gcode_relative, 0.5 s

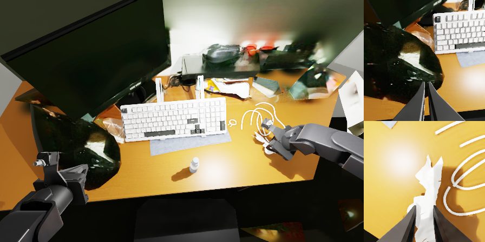R 437 -308 55, 24 13 -96, 75 -66 10, 23. L 327 291 181, 77 -1 -64, -1 -100 1, 5. Base. Camera 218 24 625, 50 0 -87, -1 -100 0

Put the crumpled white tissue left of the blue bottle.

T1 G91 G1 X-0.1 Y-1.1 Z9.9 A-0.9 B0.3 C-1.1 S18.6
T2 G91 G1 X0.0 Y0.0 Z0.0 A0.0 B0.0 C0.0 S4.9
